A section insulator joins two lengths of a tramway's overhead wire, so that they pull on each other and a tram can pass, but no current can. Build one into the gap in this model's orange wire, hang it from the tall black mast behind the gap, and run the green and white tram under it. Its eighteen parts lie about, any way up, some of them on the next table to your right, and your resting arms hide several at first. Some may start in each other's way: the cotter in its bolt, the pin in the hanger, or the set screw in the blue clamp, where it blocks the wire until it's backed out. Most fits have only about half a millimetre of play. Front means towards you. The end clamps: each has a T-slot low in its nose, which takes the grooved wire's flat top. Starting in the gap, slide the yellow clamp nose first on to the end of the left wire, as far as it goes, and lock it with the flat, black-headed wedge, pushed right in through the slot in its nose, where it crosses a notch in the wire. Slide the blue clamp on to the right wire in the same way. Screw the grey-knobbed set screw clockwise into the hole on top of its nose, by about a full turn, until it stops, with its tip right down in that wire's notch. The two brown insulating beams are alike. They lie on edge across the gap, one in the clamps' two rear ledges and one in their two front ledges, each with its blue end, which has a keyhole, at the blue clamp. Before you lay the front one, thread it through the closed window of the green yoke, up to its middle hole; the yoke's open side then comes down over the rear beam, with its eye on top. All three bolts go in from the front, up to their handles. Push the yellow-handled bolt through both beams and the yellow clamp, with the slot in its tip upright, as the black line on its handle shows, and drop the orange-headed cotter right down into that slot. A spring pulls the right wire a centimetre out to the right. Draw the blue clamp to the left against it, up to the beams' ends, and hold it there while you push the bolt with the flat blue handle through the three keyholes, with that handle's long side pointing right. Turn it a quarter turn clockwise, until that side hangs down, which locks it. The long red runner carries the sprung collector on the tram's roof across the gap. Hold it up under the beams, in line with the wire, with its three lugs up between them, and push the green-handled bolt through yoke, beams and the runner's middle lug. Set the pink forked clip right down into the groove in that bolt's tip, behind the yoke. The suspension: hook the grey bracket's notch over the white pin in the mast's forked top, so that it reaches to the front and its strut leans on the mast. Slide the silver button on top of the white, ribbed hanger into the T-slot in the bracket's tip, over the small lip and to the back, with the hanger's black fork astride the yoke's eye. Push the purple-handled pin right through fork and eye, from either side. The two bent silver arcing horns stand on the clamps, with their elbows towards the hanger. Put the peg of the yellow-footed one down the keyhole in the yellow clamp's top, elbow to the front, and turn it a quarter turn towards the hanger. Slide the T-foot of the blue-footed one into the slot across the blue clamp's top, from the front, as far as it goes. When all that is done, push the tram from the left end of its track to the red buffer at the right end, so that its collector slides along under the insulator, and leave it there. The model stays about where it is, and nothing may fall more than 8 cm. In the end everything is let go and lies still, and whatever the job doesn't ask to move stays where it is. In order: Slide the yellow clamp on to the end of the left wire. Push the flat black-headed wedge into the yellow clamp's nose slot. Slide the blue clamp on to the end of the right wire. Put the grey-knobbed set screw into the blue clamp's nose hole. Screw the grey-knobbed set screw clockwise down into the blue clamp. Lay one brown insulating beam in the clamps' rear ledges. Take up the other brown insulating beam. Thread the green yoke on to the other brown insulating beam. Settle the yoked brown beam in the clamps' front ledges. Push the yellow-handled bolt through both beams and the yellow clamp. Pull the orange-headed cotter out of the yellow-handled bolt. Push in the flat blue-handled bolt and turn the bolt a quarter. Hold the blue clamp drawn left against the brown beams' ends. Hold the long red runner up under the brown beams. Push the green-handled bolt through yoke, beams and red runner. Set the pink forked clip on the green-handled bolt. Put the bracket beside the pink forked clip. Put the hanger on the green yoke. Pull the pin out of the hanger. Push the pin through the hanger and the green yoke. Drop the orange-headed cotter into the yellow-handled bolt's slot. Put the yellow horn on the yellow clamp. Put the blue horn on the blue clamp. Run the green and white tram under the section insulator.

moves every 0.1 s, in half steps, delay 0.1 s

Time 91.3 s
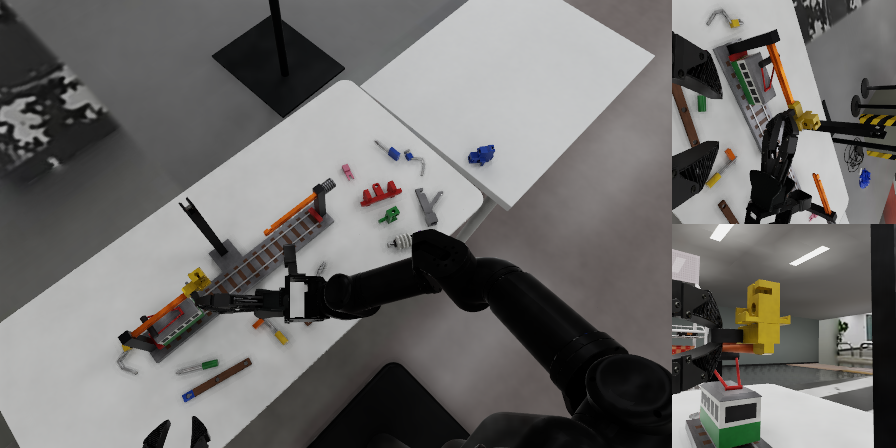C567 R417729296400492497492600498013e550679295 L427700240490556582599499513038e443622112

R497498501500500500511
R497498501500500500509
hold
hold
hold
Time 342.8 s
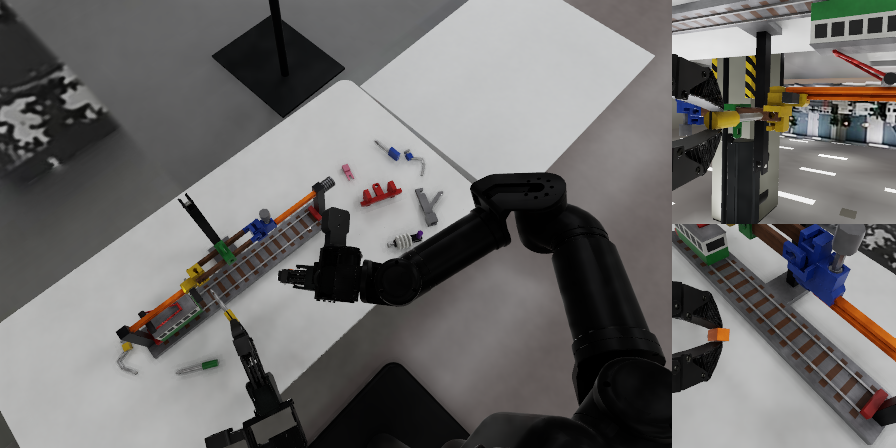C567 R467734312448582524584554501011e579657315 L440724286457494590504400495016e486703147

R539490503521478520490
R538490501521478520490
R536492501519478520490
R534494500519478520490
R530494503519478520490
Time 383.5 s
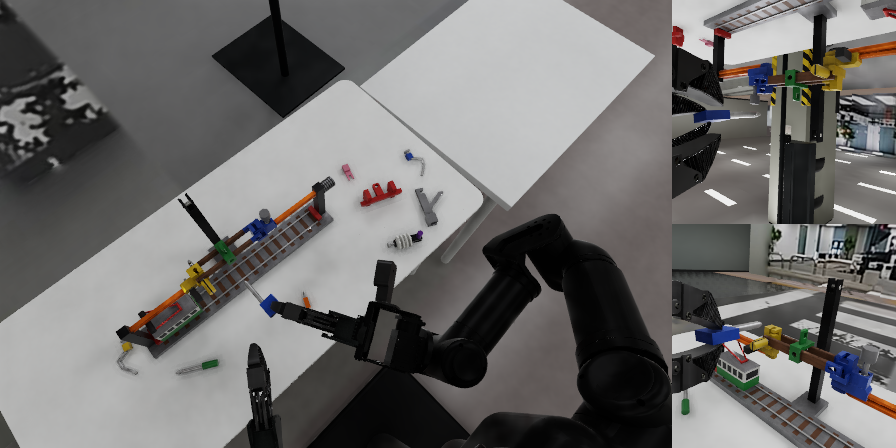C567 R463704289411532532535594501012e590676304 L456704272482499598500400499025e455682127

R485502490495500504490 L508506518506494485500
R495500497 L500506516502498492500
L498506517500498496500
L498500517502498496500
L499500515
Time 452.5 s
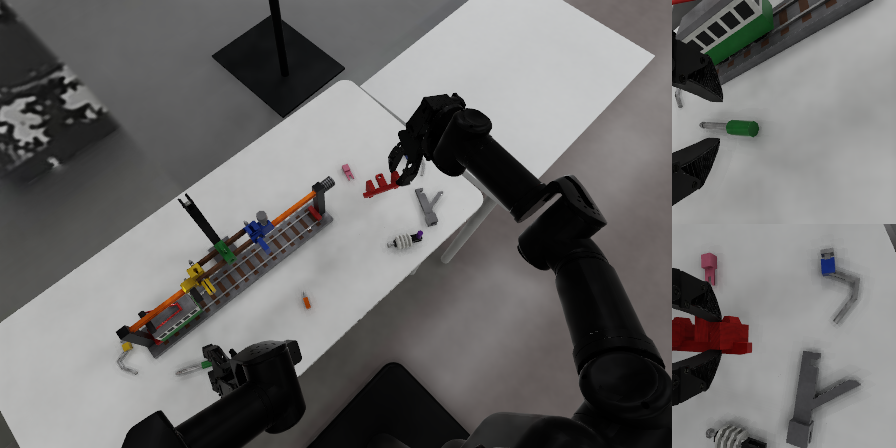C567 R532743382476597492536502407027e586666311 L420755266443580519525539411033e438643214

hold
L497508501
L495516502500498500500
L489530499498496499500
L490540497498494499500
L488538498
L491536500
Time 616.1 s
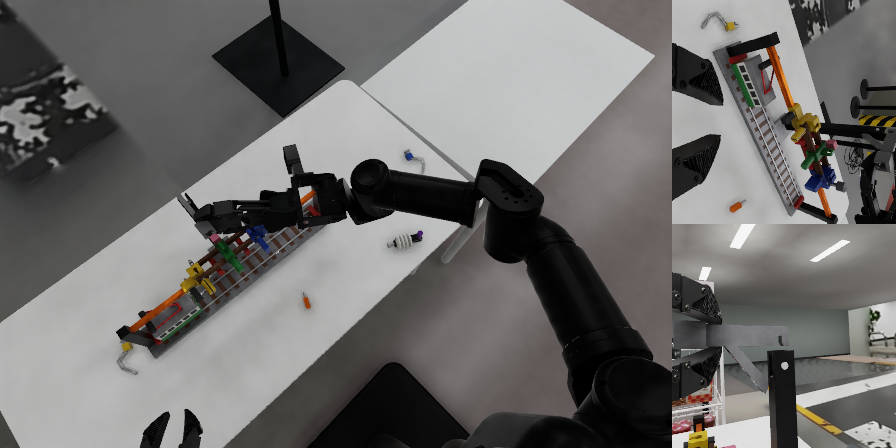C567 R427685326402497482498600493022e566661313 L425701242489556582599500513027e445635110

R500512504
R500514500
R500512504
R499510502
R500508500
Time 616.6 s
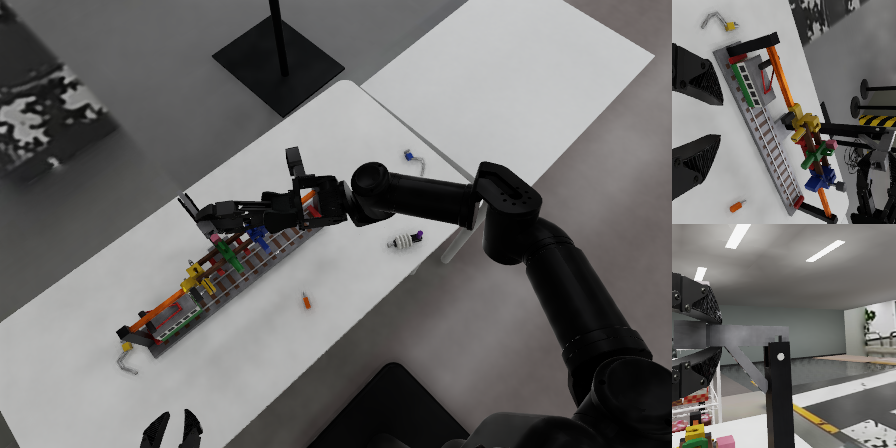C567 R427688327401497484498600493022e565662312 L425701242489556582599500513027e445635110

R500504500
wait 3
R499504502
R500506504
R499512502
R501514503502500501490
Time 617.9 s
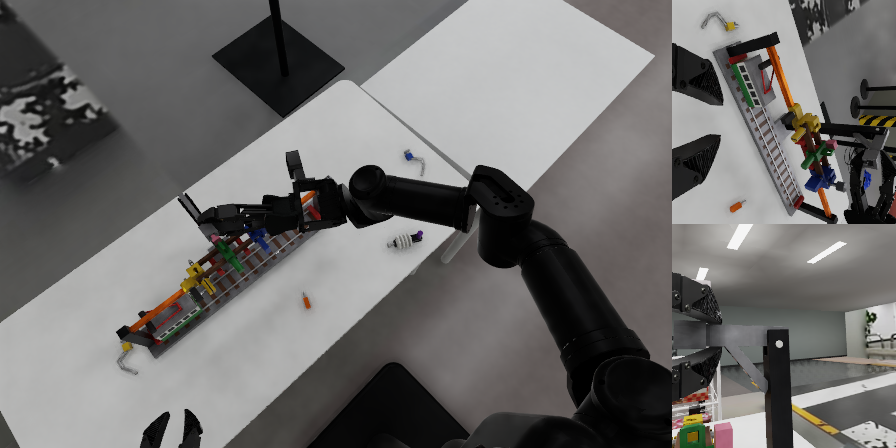C567 R427691327401496483497600493022e563663311 L425701242489556582599500513027e445635110

R502512501
R500512500
R499512502
R501512503
R502512501
R502512501
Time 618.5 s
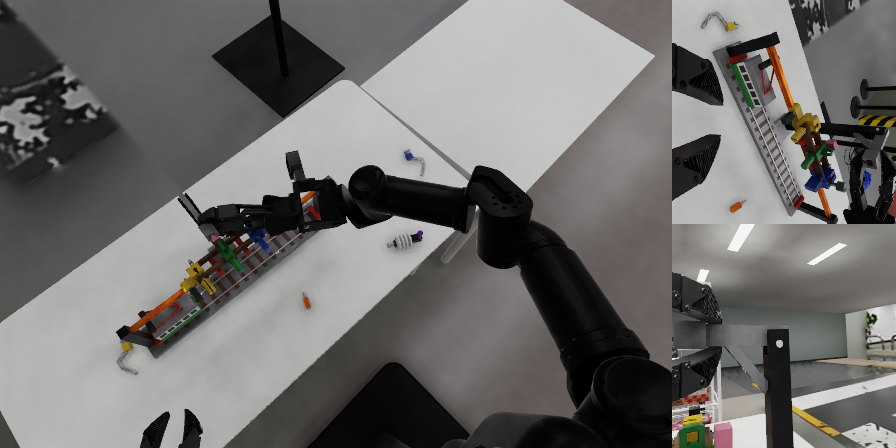C567 R427691327402495483496600493022e563663311 L425701242489556582599500513027e445635110

R501512503
R501512503
R501512503
R502512501
R502512501
R501512503
R501510503
R500506500499498497490
R499502497
R500504500
R499506502
R500506500
R502506501
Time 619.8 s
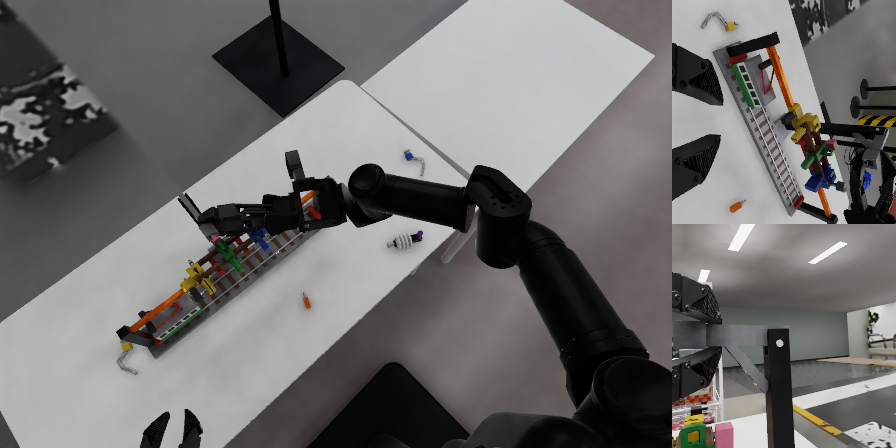C567 R427691327402496483497600492022e562663311 L425701242489556582599500513027e445635110

R501508498
R501508498
R499510497
R499510497
R498510499
R497512501
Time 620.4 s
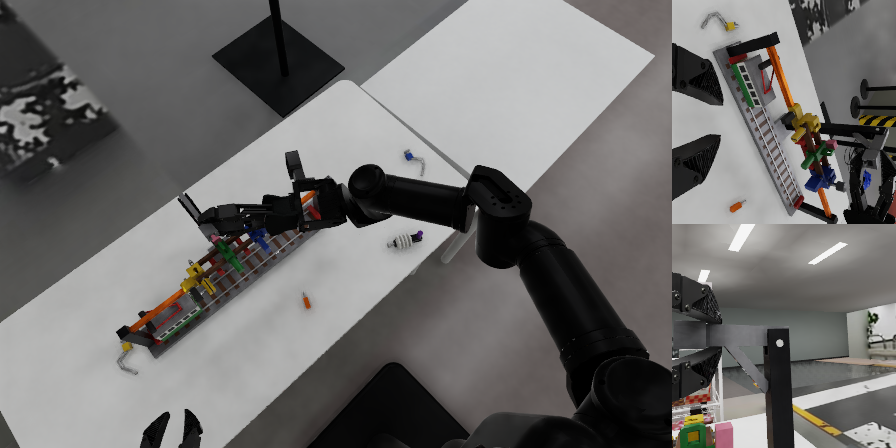C567 R427691327402495483497600492022e562663311 L425701242489556582599500513027e445635110

R497512501
R499512502
R502512501
R502512501
R500512500
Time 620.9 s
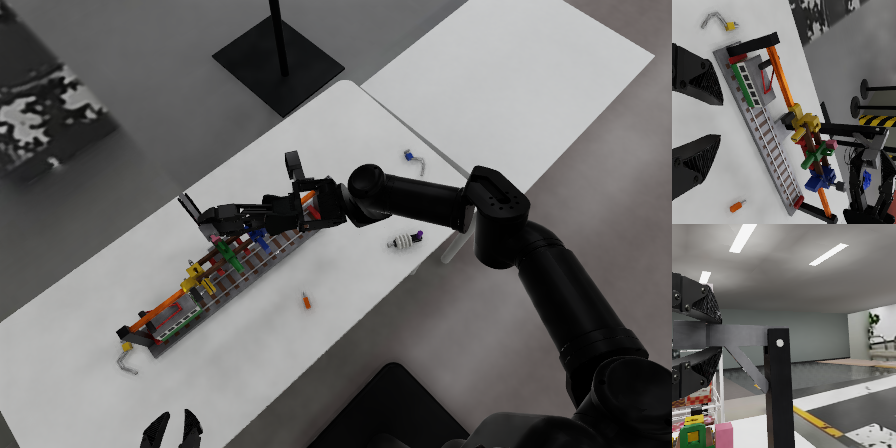C567 R427691327402495482496600492022e562663311 L425701242489556582599500513027e445635110

R500512500
R500512500
R500512500
R500512500
R500512500
R500512500
R500512500
R500512500
R500512500
R500512500
R500512500
R500512500
R500512500
R500512500
R500508500502498496490
R500502500500496496490
R500504500
R499506502
R500508500
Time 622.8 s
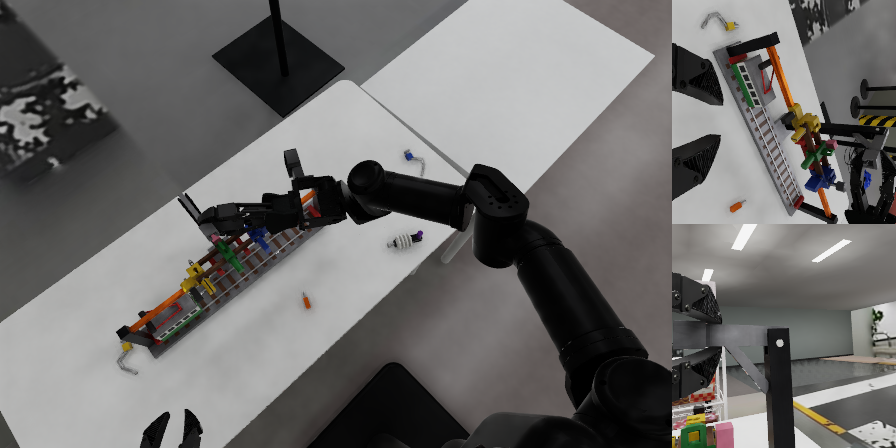C567 R427691327402496481498600492022e561663311 L425701242489556582599500513027e445635110

R502508501
R501510498
R502510496
R500512496
R497512496
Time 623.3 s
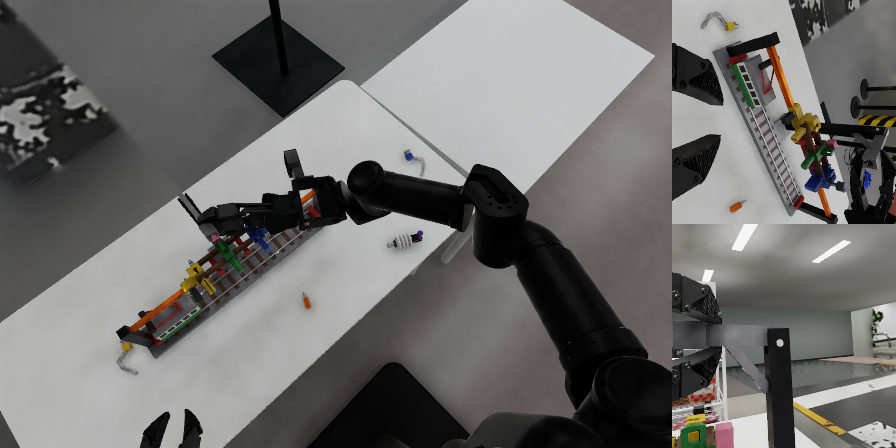C567 R427691327402496481497600492022e561663311 L425701242489556582599500513027e445635110

R496512498
R496514500
R499514502
R500514504
R501514503
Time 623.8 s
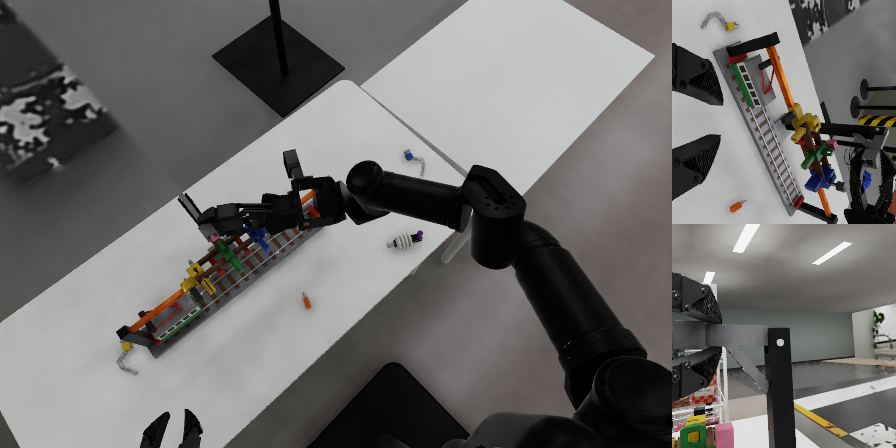C567 R426691327402495480497600491022e560663311 L425701242489556582599500513027e445635110

R502514501
R502514501
R500514500
R500514500
R500514500
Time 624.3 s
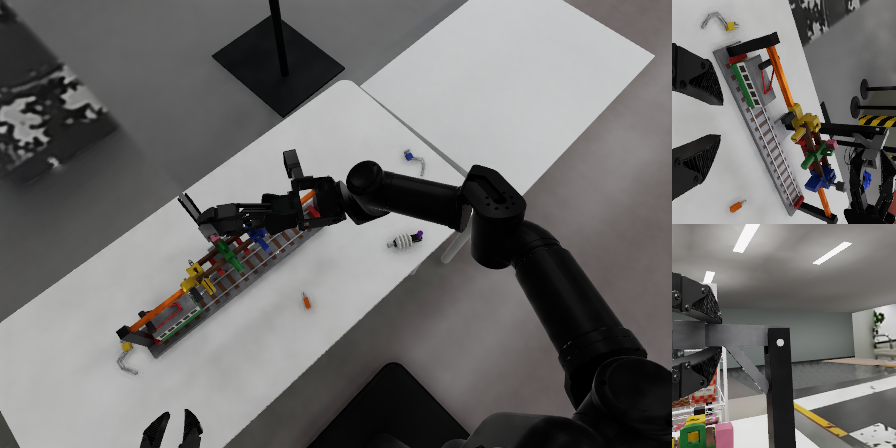C567 R426691327402495480497600492022e560663311 L425701242489556582599500513027e445635110

R500514500
R500514500
R500514500
R500514500
R500514500
R500514500
R500514500
R500514500
R500514500
R500514500
R500514500
R500506500501498498490
R500496500500496500490
R500494500
R500494500498498499490
R500496500
R499496502
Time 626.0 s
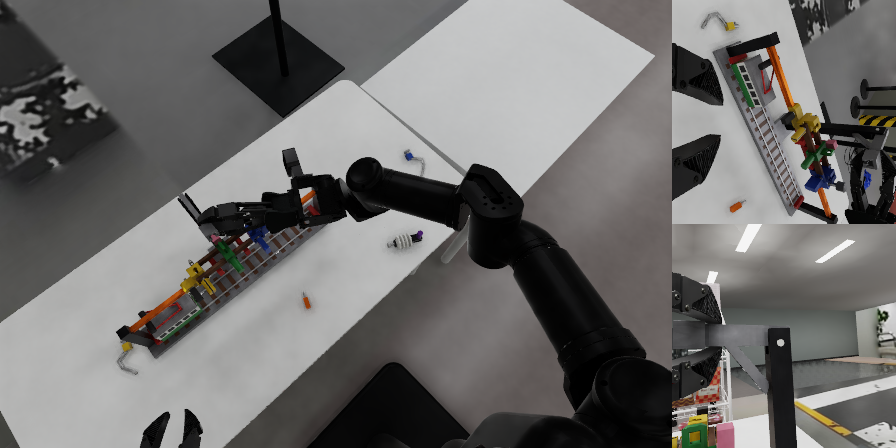C567 R427691327402496479497600491022e558662311 L425701242489556582599500513027e445635110

hold
hold
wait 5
R500504500
R501506498501498503490
R500506500
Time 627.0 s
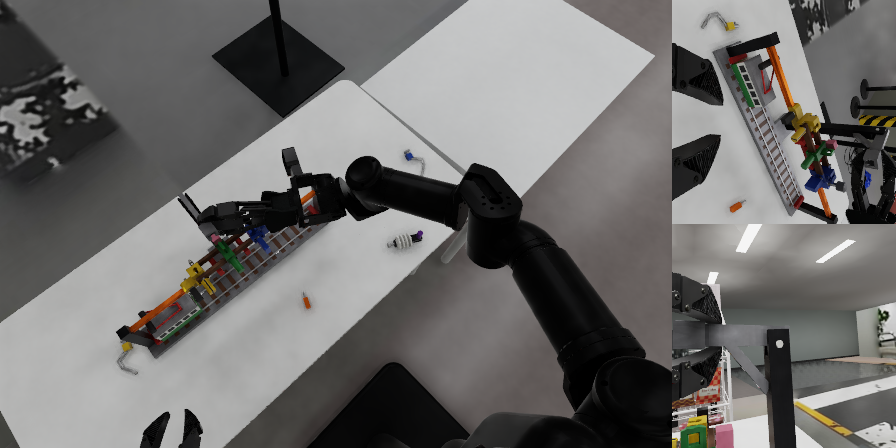C567 R427691327403495478497600491022e558662311 L425701242489556582599500513027e445635110

R499506502
R502506501
R504506500
R503508499
R501508494
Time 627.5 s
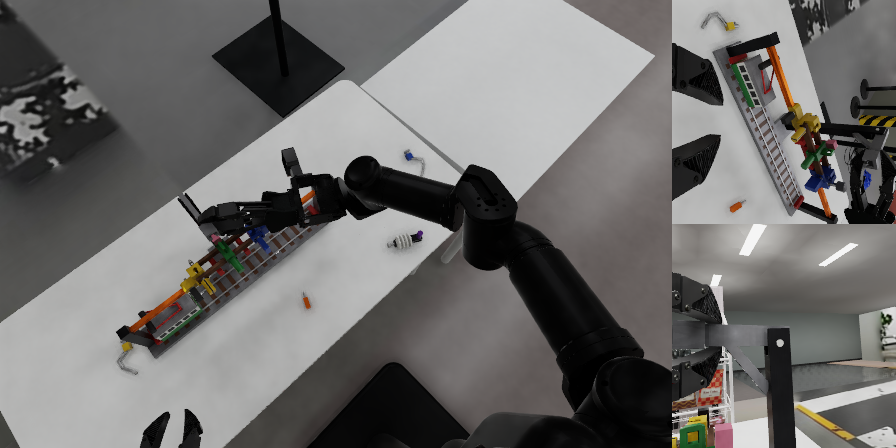C567 R427691327403494477496599491022e556662310 L425701242489556582599500513027e445635110

R498508495
R496508495
R496508500
R495510502
R498512504
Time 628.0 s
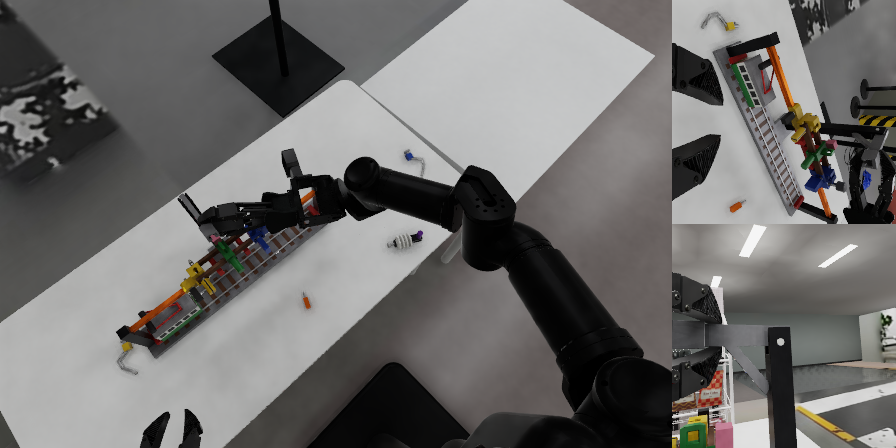C567 R427691327403493477495599490022e556662310 L425701242489556582599500513027e445635110

R500512504
R501512503
R502512501
R502512501
R500512500
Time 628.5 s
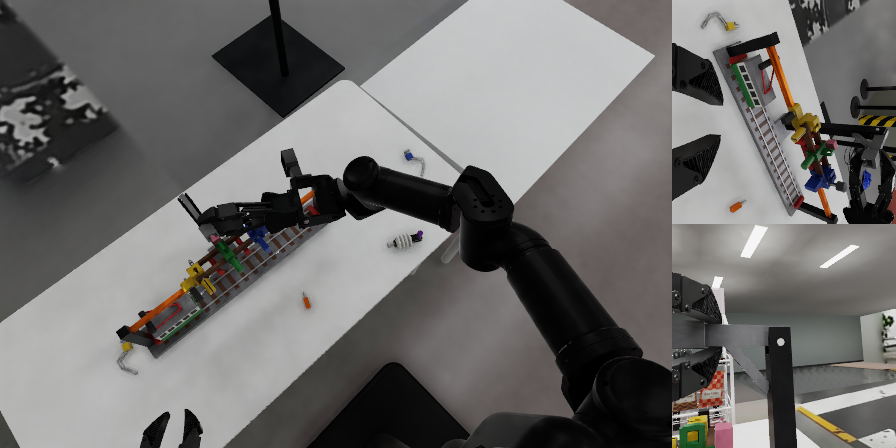C567 R427691327403493477495599491022e555662309 L425701242489556582599500513027e445635110

R502512501
R502512501
R502512501
R502512501
R502512501
R502512501
R502512501
R502512501
R502512501
R502512501
R502512501
R502512501
R502512501
R500508500499498497490
R500504500498494499490
R499504502
R498508504
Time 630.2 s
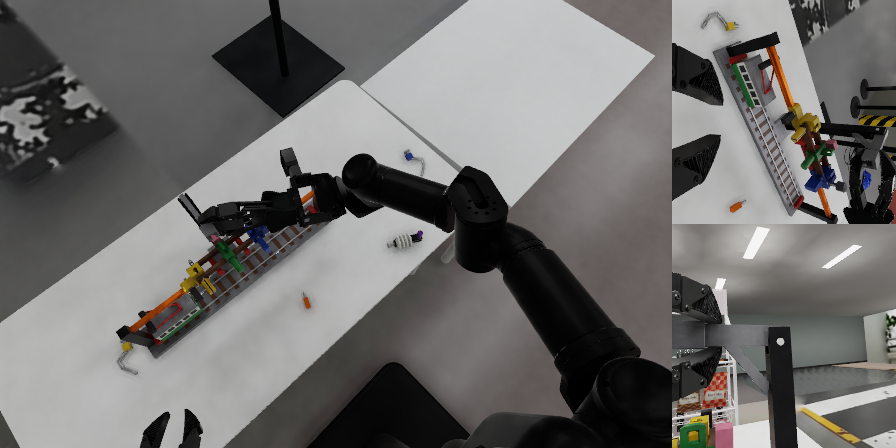C567 R427691327403493475495599489022e552662309 L425701242489556582599500513027e445635110

R501508503
R504510502
R503510499
R503510495
R498510495
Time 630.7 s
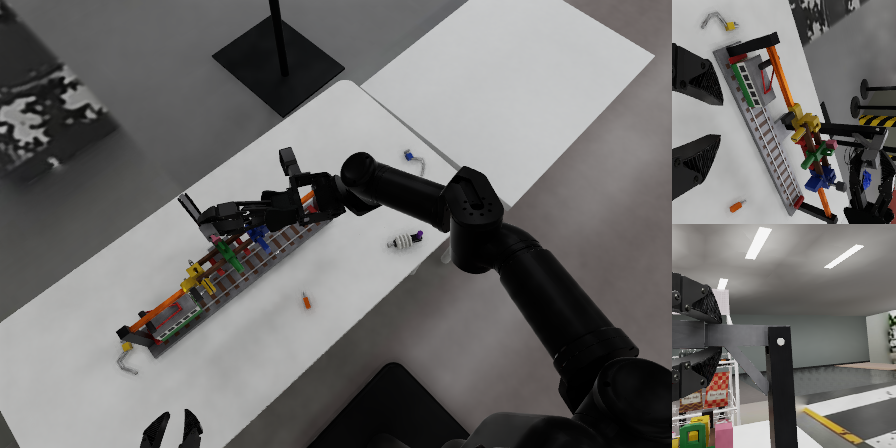C567 R427691327404493475495599490022e550661308 L425701242489556582599500513027e445635110

R496512495
R496512500
R495512502
R495514504
R499514506
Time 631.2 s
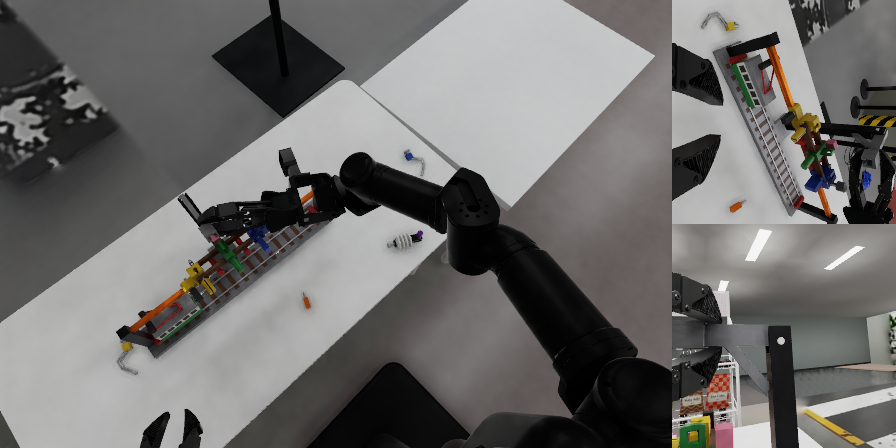C567 R427691327404492474494599489022e549661308 L425701242489556582599500513027e445635110

R500514504
R502514501
R502514501
R500514500
R499514502
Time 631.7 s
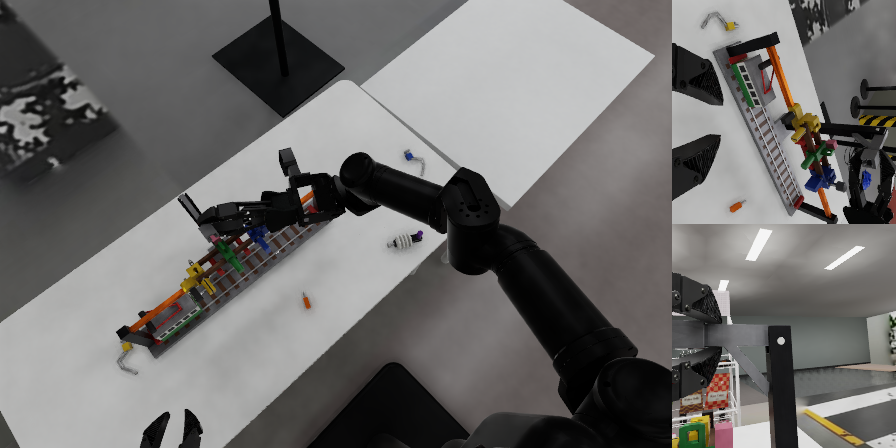C567 R426692327404492474494599489022e549661308 L425701242489556582599500513027e445635110

R499514502
R500514500
R500514500
R499514502
R499514502
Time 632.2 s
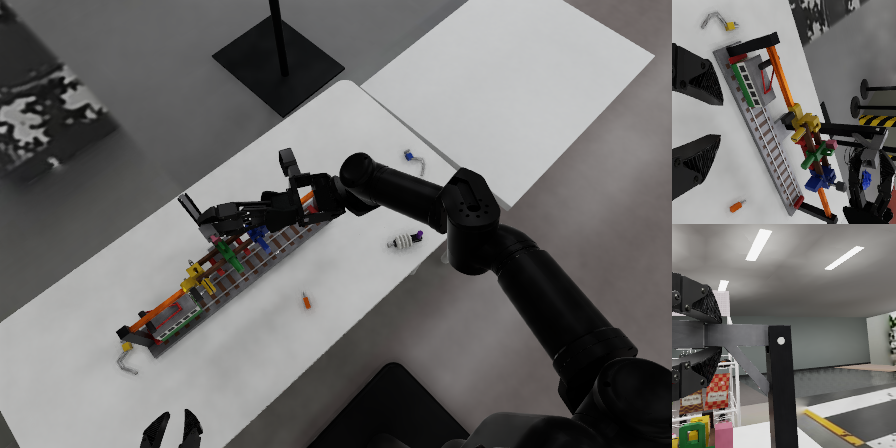C567 R426692327404492474494599489022e549661308 L425701242489556582599500513027e445635110

R500514500
R500514500
R499514502
R499514502
R500514500
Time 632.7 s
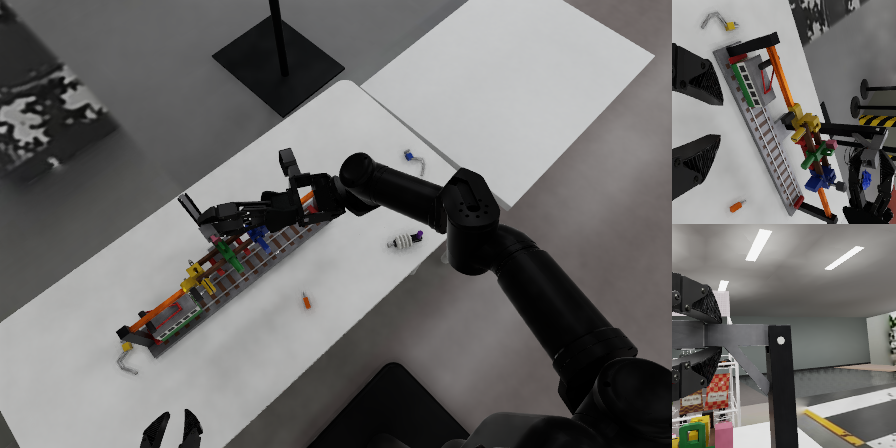C567 R426692327404492474494599489022e549661308 L425701242489556582599500513027e445635110

R500514500
R499514502
R499514502
R500514500
R500514500
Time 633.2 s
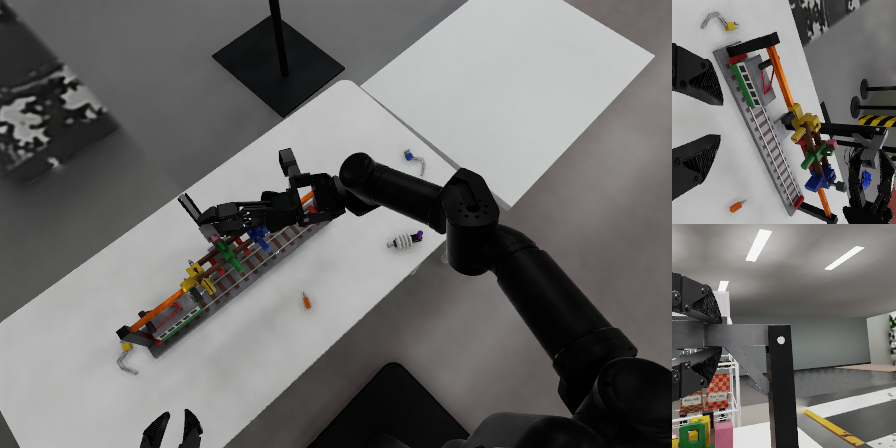C567 R426692327404492474494599489022e549661307 L425701242489556582599500513027e445635110

R499514502
R499514502
R500512500
R500512500
R499514502
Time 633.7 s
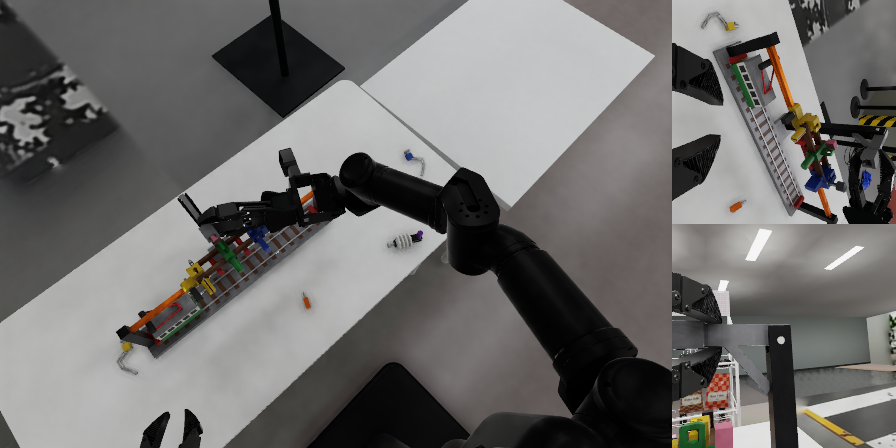C567 R426692327404492474494599489022e549661308 L425701242489556582599500513027e445635110

R499514502
R500512500
R500512500
R499514502
R499514502
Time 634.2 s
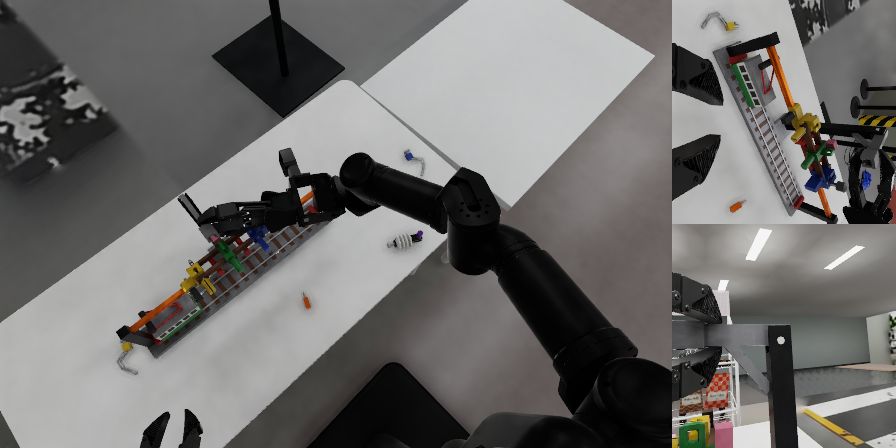C567 R426692327404492474494599489022e549661308 L425701242489556582599500513027e445635110

R500512500
R500512500
R499514502
R499514502
R500512500
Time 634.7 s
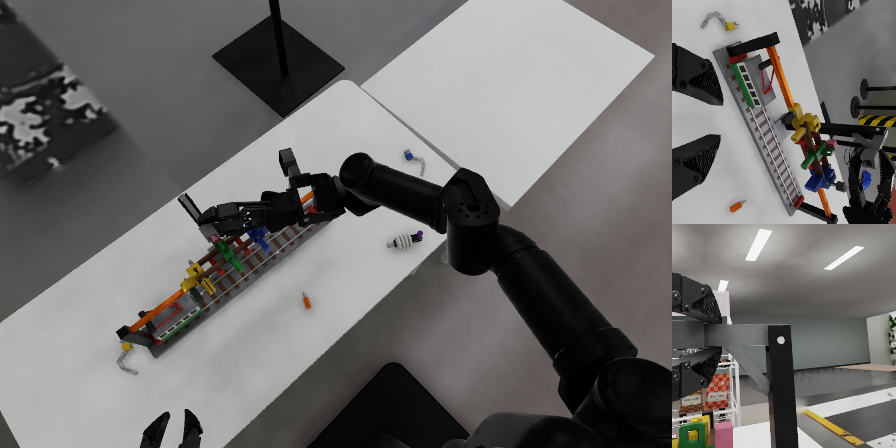C567 R426692327404492474494599489022e549661307 L425701242489556582599500513027e445635110

R500512500
R499514502
R499514502
R500512500
R500512500
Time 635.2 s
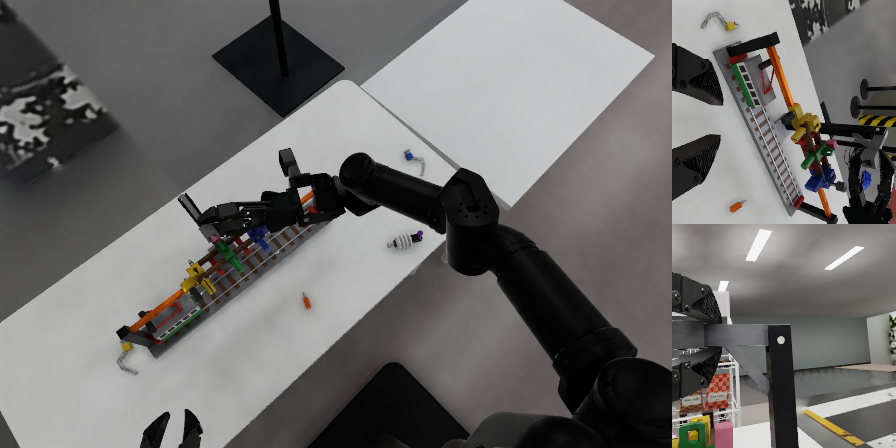C567 R426692327404492474494599489022e549661307 L425701242489556582599500513027e445635110

R500514500
R499514502
R500512500
R500512500
R499512502
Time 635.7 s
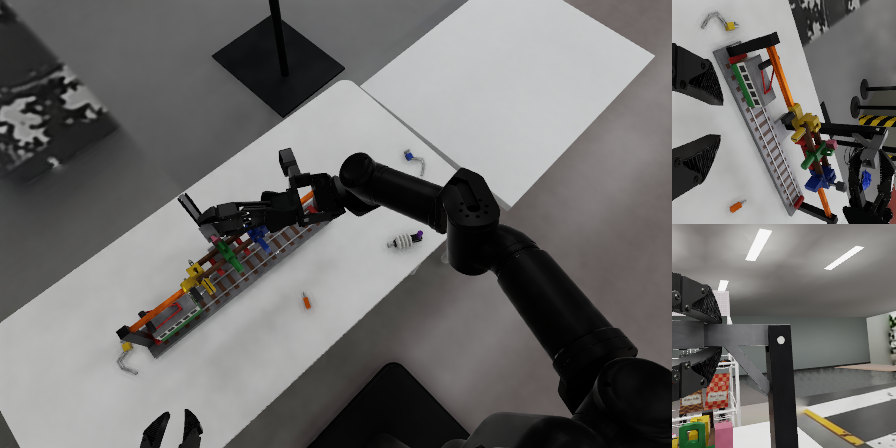C567 R426692327404492474494599489022e549661307 L425701242489556582599500513027e445635110

R501514503
R500504500500500500490
R499496497500498500490
R500490500498496499490
R499486502e471488491
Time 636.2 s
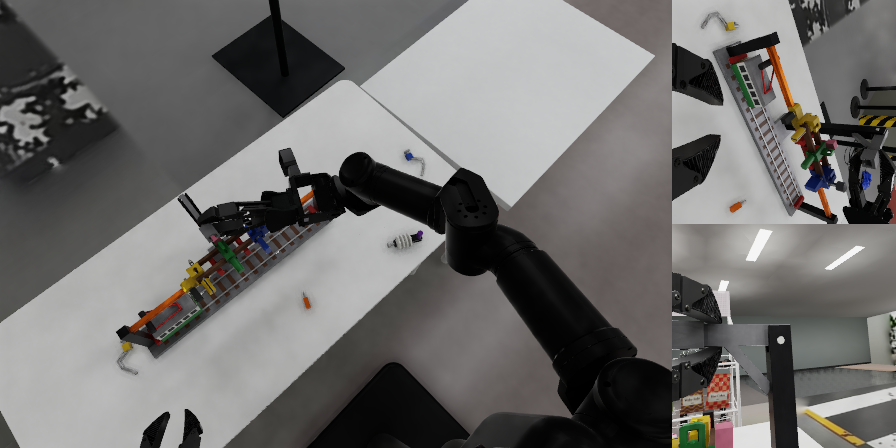C567 R427692327404492474495599489022e548661307 L425701242489556582599500513027e445635110

R499482502
R500480500500498500490e501494503
R502478496e504494505
R500478500
R501478498
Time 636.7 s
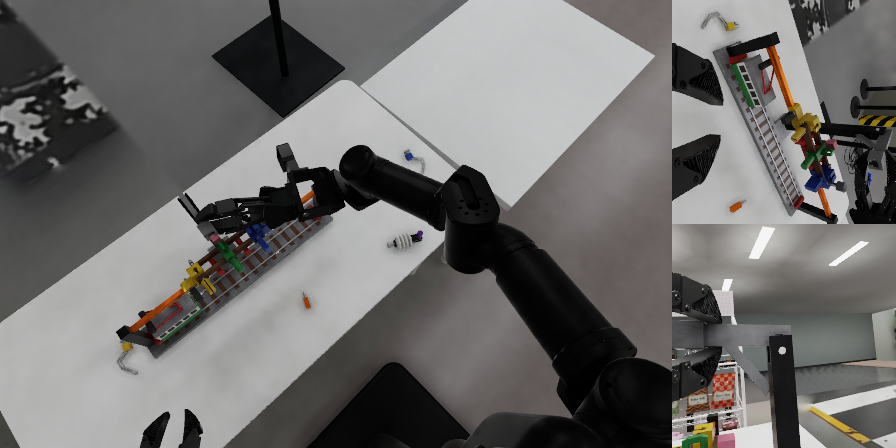C567 R427689327404493472497599488022e548660308 L425701242489556582599500513027e445635110

R501474498
R501476498
R503488499
R503494504
R503498504
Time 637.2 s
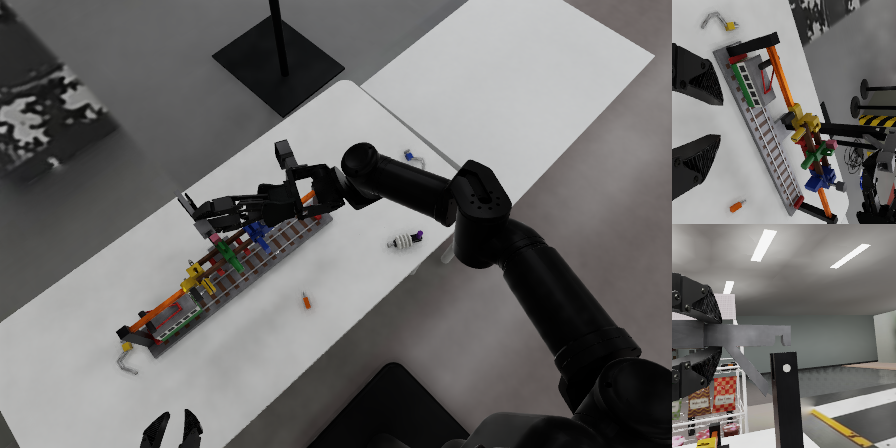C567 R427684326405492471496599488022e552659310 L425701242489556582599500513027e445635110

R503500504
hold
hold
R502500505
hold
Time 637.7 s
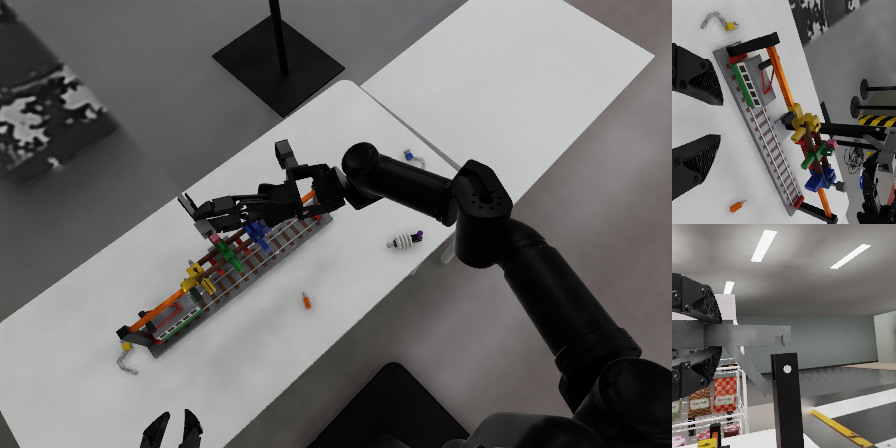C567 R427684326405492471495599488022e553659310 L425701242489556582599500513027e445635110

hold
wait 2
R508496490497500501490 L508500507500502496516
R513492480495500502490 L516498513499504490516
R529492456490500501490 L528498524498504483513
R540492440487500502490 L530494532498504478507
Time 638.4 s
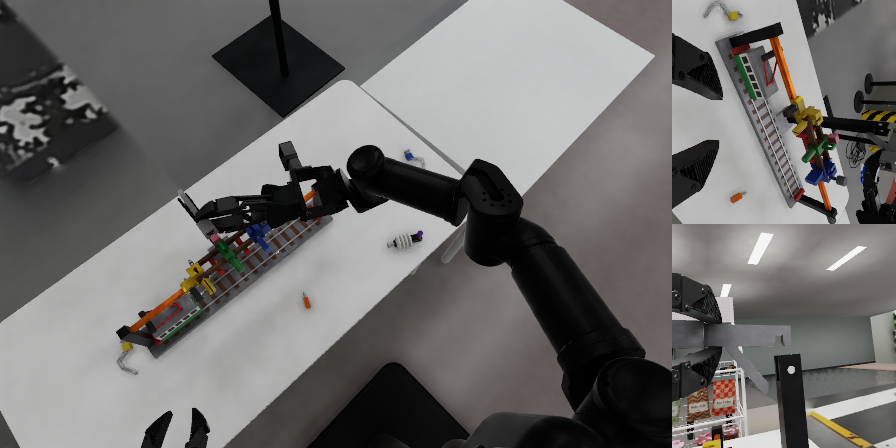C567 R429683325404491473495599486022e559661311 L428701244494558581599494512038e443635111

R532496449490498501490 L520494522501504487500
R529504447489500503490 L516494520501502487500
R535506444486502504490 L523496524501502478500
R548514433486500501490 L528494529502502476500
R545520435486500501490 L521496525504498477500
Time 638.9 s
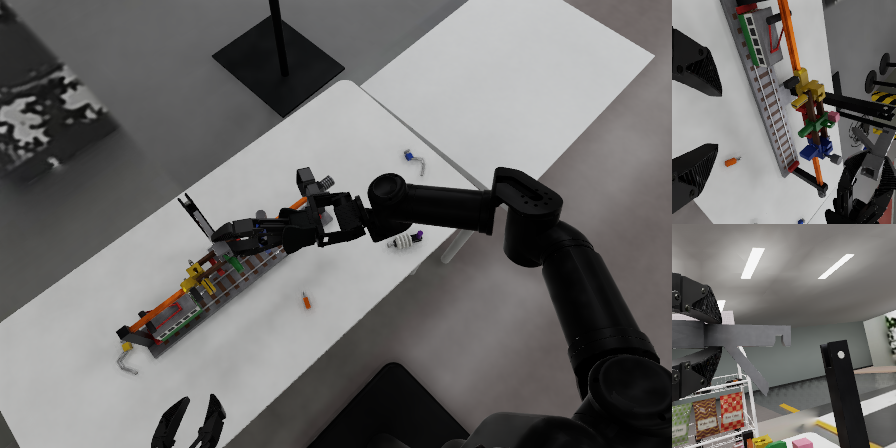C567 R438684313404487476493597476022e576665312 L435700250506558581597476510043e437634117

R541524438486500504490e552530481 L522498521504498477500
R541534438487500502490e547532478 L524502518502498476500
R527520463490502501490 L515502510500500484500
R525524468492502502490 L512502511500498484500
R528532461489502503490 L516500513503496479500
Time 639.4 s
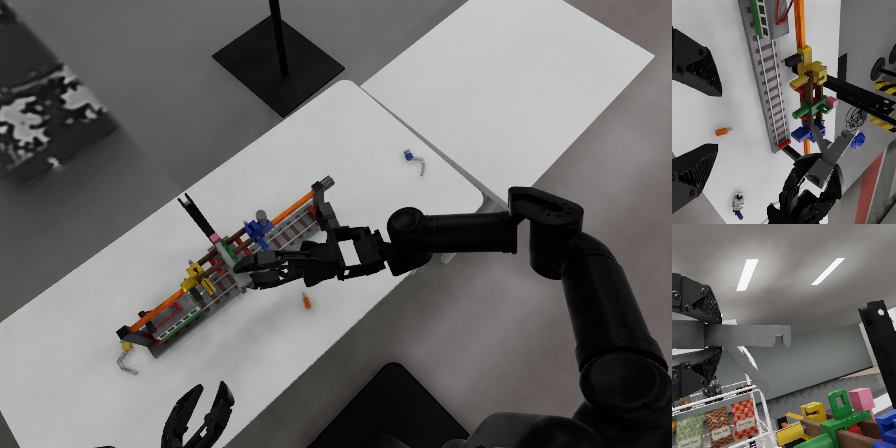C567 R447690301404483479491594466021e588670309 L440699254515554583590458511043e434634121

R536550447488500500490 L523500517502494476500
R523534462494498499490 L513504509499496486500
R522536469493500501490 L514502512501496482500
R525542466492502502490 L518502517502490471500
R524542465492500498490 L517504511501492478500
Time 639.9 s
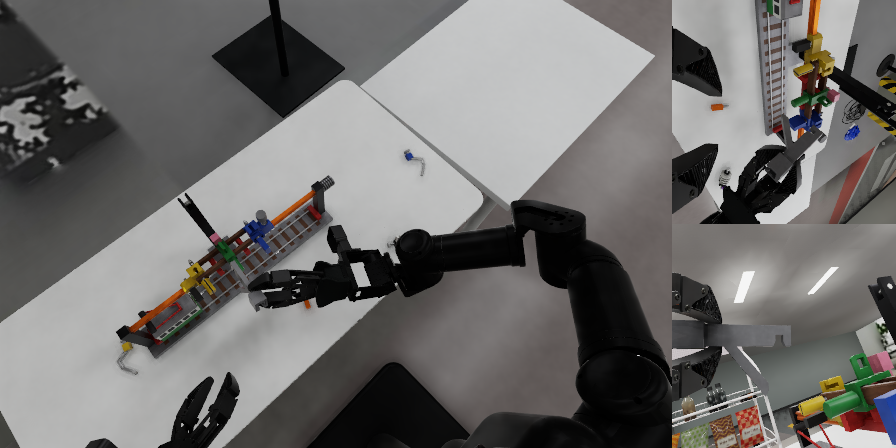C567 R453698293404480482488591460021e592674306 L444698258521549585580442514043e432634124

R514528474494498499490 L518504512499492477500
R511520481 L522500519501488469500
R506520485 L528502520501486464500
R501508489 L527504517499484465500
R500500496 L529502518499484465500
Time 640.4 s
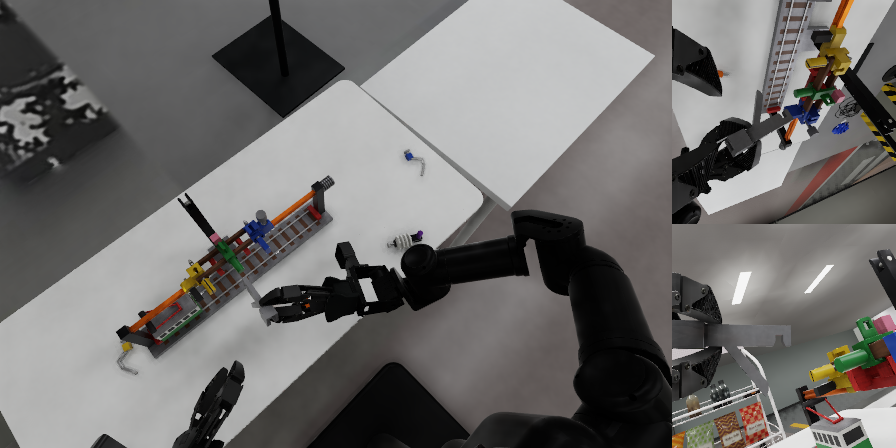C567 R457705289404480482489590457021e593676303 L448698263523542588560423521043e430635127

R500500496 L527502517496484466500
L527502517496484466500
R499498497 L527500517496482466500
L527502517495480468500
L528502515495480468500
